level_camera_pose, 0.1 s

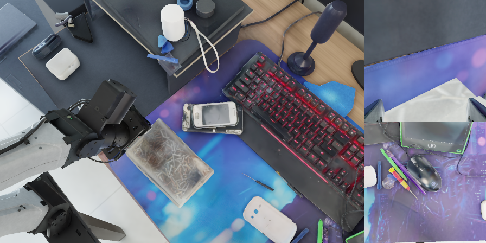R 277 434 -137, 33 90 30, 65 1 -76, 98. L -104 709 250, 32 89 32, 72 -45 53, 63. Camera 746, 0 93 36, 100 0 0
R569609216533590530565501424098 L474677312532589532572455553063

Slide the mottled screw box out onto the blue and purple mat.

L470674316532589531573456552075
